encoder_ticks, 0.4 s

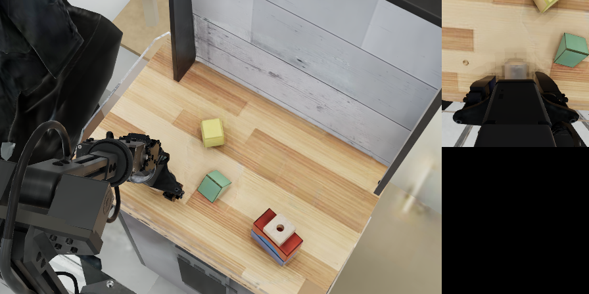R joints 18 6 54 -4 19 19, 215 63 20, 16 1 -99, 5 -100 0, 51. Camera -1 -171 855, 34 20 -92, 51 -86 0
2251,2115,2667,2003,2267,2263,51

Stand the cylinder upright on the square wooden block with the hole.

2210,2200,2474,2096,2605,2144,52
